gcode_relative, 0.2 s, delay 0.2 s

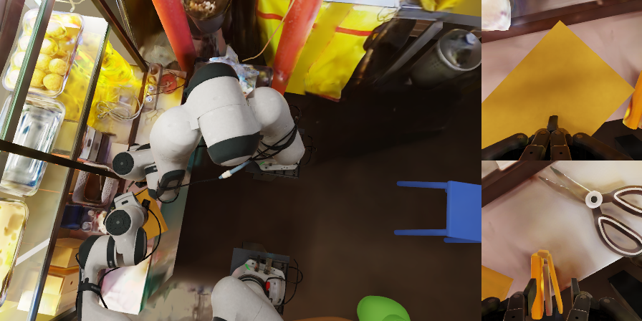R 450 -99 21, 4 -3 -100, -52 -86 0, 45. L 453 68 38, 14 -3 -99, -21 -98 0, 0. Camera 72 -14 1168, 3 -17 -99, -99 -15 0

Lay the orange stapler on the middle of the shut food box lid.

T1 G91 G1 X1.8 Y0.2 Z-11.3 A0.1 B0.1 C0.0 S44.8
T2 G91 G1 X4.5 Y30.5 Z43.4 A-0.4 B-5.3 C2.4 S40.0
